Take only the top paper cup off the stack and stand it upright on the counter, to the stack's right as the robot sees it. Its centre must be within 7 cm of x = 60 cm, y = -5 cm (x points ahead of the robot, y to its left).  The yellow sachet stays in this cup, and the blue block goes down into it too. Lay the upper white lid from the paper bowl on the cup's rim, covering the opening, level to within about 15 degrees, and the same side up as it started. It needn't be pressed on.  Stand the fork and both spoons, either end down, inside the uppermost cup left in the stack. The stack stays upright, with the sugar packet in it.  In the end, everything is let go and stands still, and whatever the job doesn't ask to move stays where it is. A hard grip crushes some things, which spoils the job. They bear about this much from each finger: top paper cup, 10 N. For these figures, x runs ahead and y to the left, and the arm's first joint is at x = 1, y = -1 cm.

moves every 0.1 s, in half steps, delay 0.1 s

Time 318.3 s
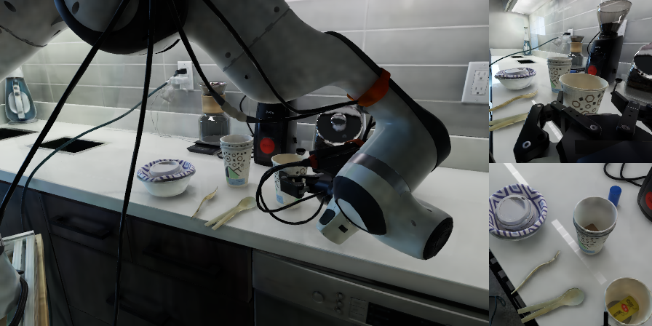C519 R529566422456505590590496544089e466487354

R510438456491446438500
R489426508487436428500
R467424564484432419500
R453422598482430417500
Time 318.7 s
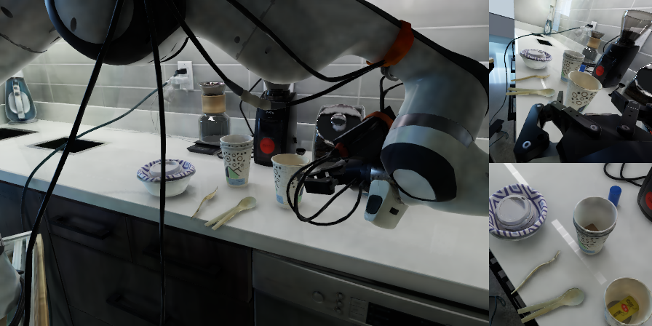C519 R532557414440527576569469565089e465487355

R443432622483432415500
R443444630482434414500
R436468637484436414462
R429488639484438417462
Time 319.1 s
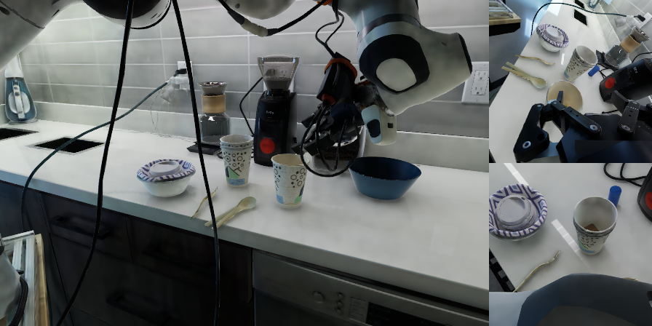C519 R528548432437557553530455584087e460476369

R421512636487440419464
R415530633487440422474
R407546624487442425483
R401558619487444428493
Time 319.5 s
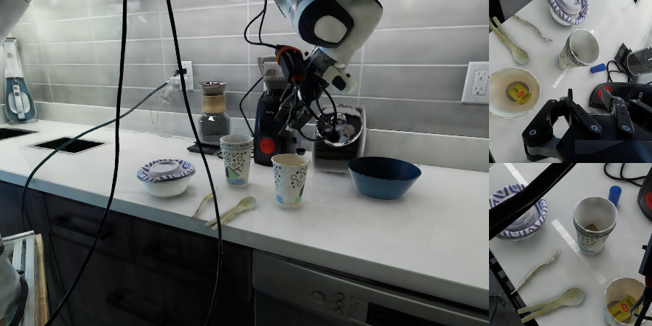C519 R520549458457585531483459590054e446464384

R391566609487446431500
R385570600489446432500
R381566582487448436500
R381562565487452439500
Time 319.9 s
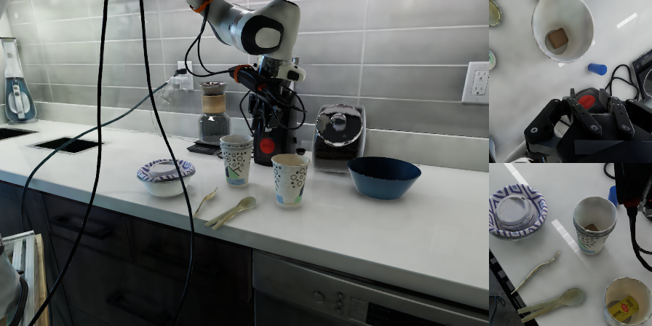C519 R508560481486598517446478581050e433457394

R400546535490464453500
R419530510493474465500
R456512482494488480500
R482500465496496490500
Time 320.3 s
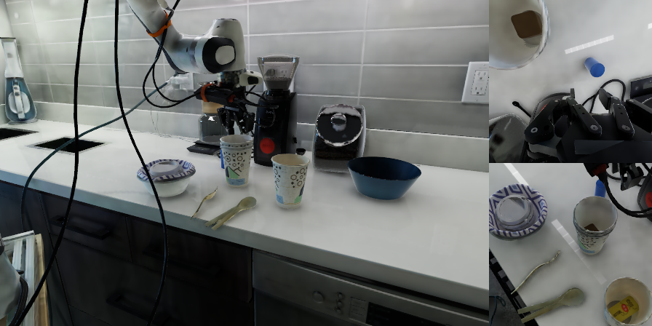C519 R493568494508599513427497568050e423454400

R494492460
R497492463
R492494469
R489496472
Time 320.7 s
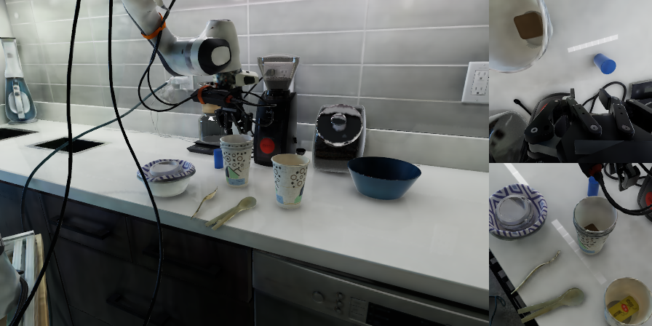C519 R493568493511599512426500567050e421453399

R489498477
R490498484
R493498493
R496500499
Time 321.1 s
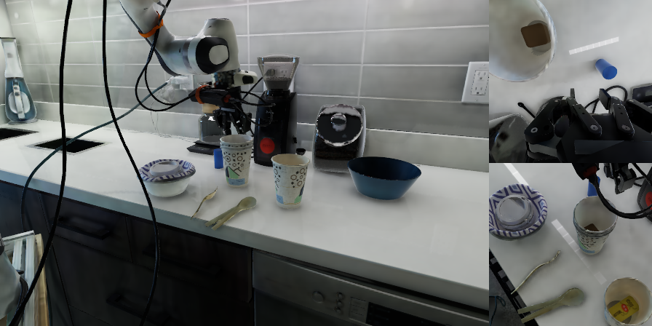C519 R492567489511599511426501567050e420451398

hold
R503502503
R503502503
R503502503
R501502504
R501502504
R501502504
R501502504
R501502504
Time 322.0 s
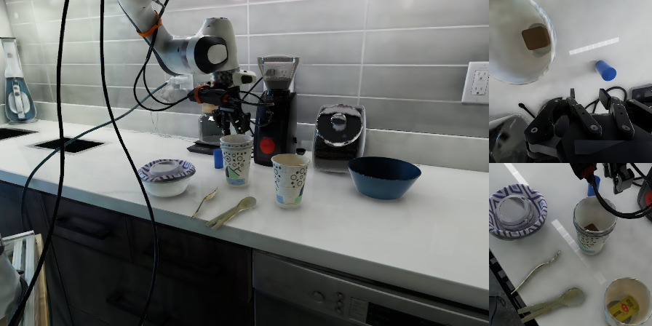C519 R491567489511599511426501568050e419450398

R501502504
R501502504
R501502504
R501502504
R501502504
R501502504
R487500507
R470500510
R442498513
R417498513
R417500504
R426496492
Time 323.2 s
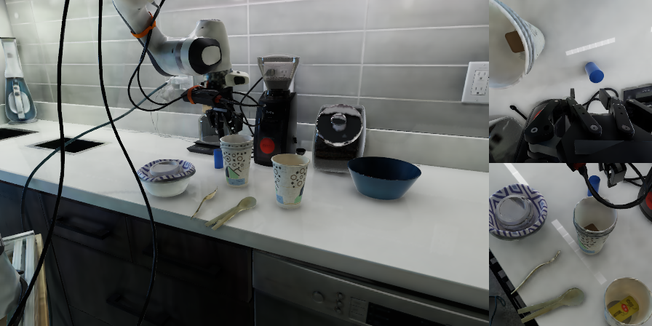C519 R484568493510599512427500568050e417450399

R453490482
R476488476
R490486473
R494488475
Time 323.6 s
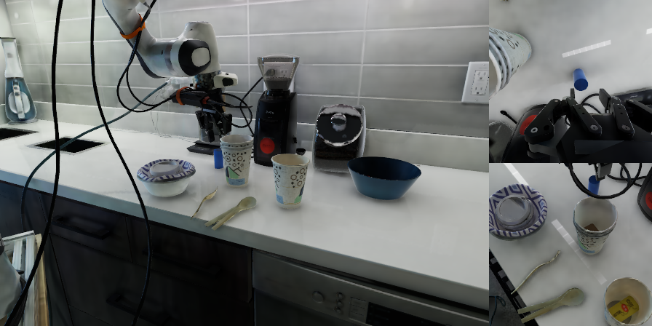C519 R477569494510599512426500568050e415449399

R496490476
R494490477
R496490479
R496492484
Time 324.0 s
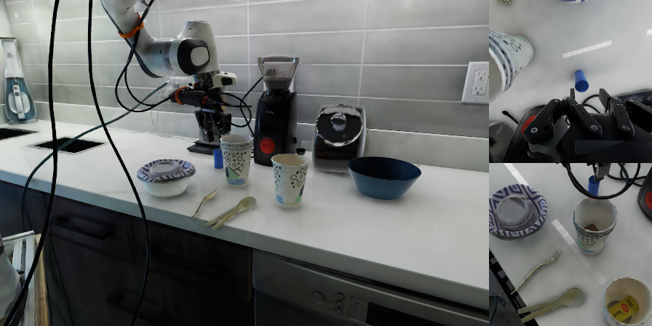C519 R477568493511599511426500568050e414448397

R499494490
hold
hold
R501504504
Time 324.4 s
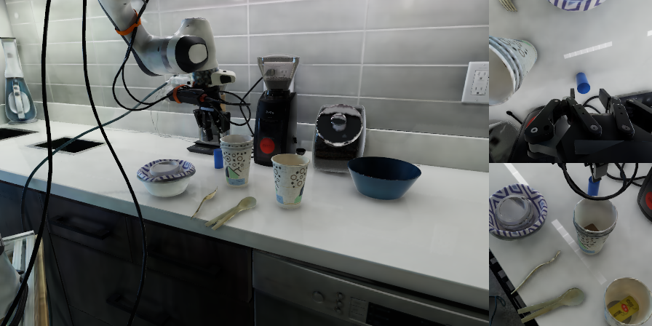C519 R477567491511599511426501568050e414447396

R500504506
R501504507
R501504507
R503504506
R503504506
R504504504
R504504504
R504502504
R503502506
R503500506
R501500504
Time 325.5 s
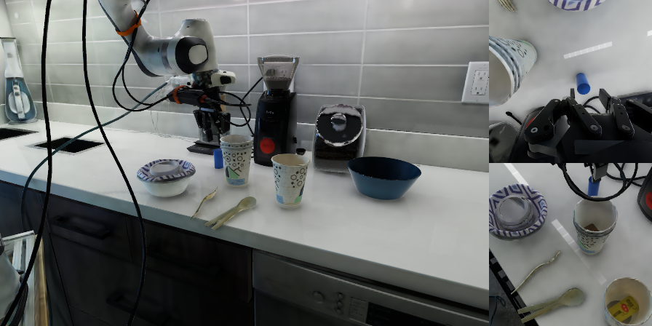C519 R477568491511599511426500568050e414447396

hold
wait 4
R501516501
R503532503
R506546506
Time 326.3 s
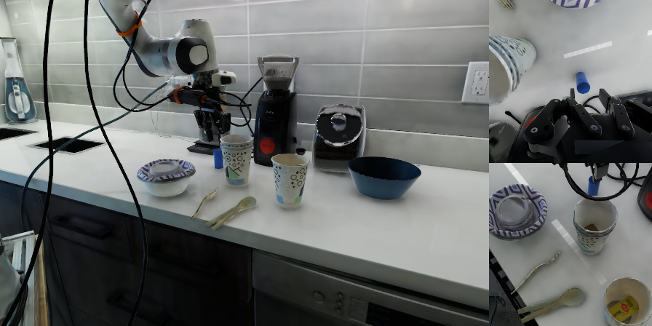C519 R477568491511599511426501568050e414448397

R508554508
R508548508
R507536507
R506520506500500500460
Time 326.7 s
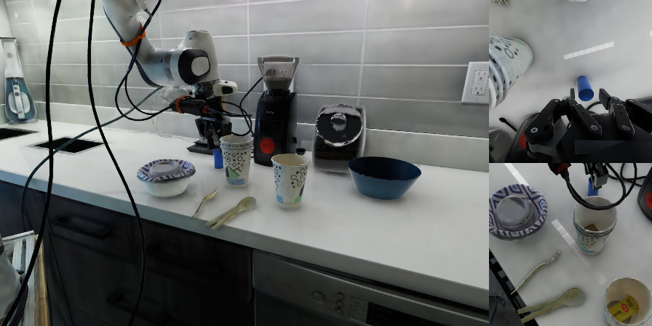C519 R478576492511599510426501568050e416451400

R503506506501500499460
R503500506501500499460
R501498504501500499462
R501498501500500500471
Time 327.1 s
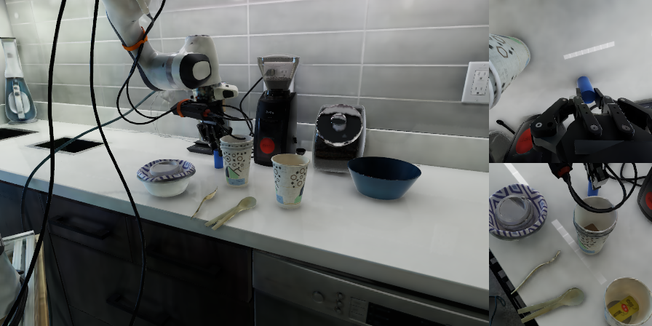C519 R478577492511599510426501568029e417452401

R501498501500500500471
R501498501500500500471
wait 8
R499480499
R500458497
R525416483
R548380466
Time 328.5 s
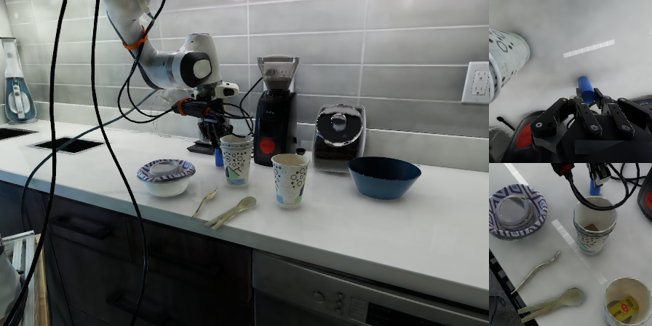C519 R479575494512599512426501568029e417451400

R581364439
R600362419
R610382401
R612400394
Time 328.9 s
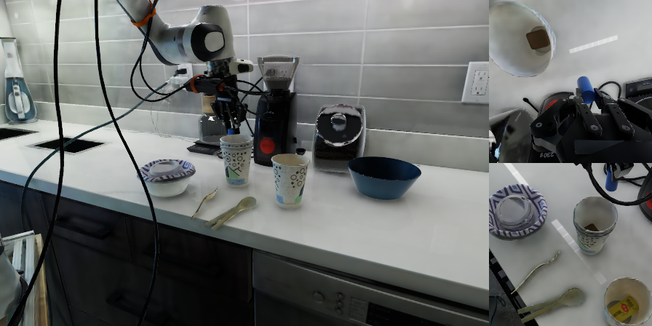C519 R493557487513599511428502569029e418447393

R603420385499496504490
R596432381500496506490
R581446368501496507490
R569454360501496507490
